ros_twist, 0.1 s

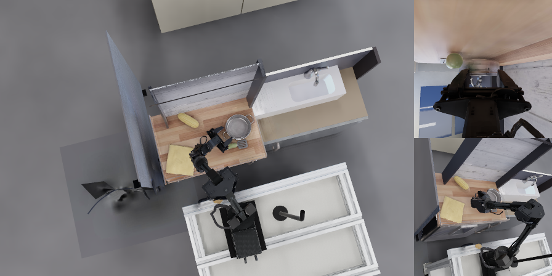R 305 -12 39, 37 -79 -49, 90 43 0, 49. Camera 107 96 1502, 14 -3 -99, -23 -97 0

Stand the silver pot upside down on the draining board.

twist: {linear: {x: 0.001, y: 0.001, z: 0.004}, angular: {x: 0.00, y: 0.00, z: 0.00}}
gripper: {position: 0.007}
